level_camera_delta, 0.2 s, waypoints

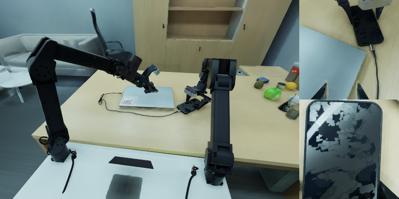R 258 519 665, -34 91 -24, -56 1 83, 87. L 26 393 635, 73 63 28, 37 -1 -93, 32. Camera 532, 0 59 81, 100 0 0

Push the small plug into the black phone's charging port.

R498497500499501500501 L500500500500500500501
